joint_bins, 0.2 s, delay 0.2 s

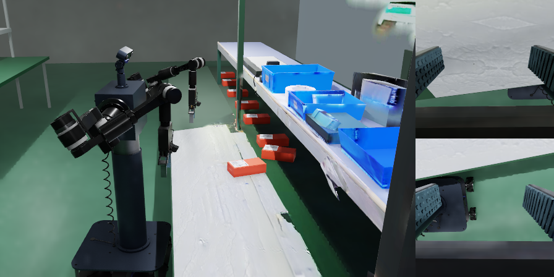R joints 30 3 -114 106 117 34, 320 -432 169, -2 1 -100, -5 -100 -1, 84. L joints -23 8 -111 78 -112 150, 362 427 124, -2 1 -100, -1 -100 -1, 84. Torso joints 81. Base. Camera 555 -1945 873, -4 94 -34, 100 4 0

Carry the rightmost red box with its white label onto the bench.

128 128 128 128 128 128 255 128 128 128 128 128 128 255 128 135 132 128
